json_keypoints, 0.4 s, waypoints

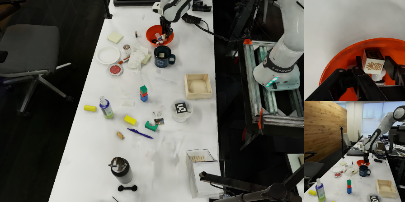R 540 -339 46, 0 0 -100, -50 86 0, 42. Camera 520 697 1056, 5 -47 -88, -99 -11 1
{"arm": {"points": [540.4, -338.8, 166.4, 555.5, -365.8, 46.4, 524.3, -312.3, 46.4]}}

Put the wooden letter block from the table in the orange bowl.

{"arm": {"points": [538.9, -337.7, 195.6, 553.9, -364.7, 75.5, 522.6, -310.9, 75.6]}}
